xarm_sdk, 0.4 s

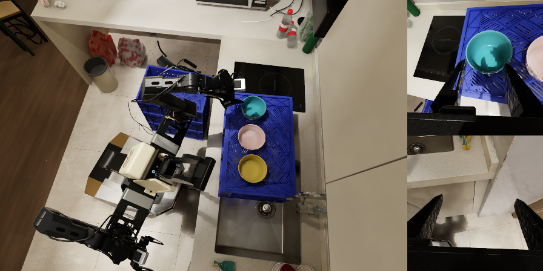R 136 -324 136, 84 4 -54, 5 -100 1, 95. L 228 381 347, 71 43 -56, 38 -90 -21, 45. Camera 272 -140 1181, -14 33 -93, 93 38 0
right.set_servo_cartesian([136.4, -323.7, 135.6, 178.9, -57.6, 4.1])
right.set_gripper_position(850)
left.set_servo_cartesian([228.1, 380.6, 347.0, -159.5, -53.1, 6.2])
left.set_gripper_position(408)

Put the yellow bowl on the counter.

left.set_servo_cartesian([247.7, 401.2, 342.5, -158.3, -49.0, 10.1])
left.set_gripper_position(363)
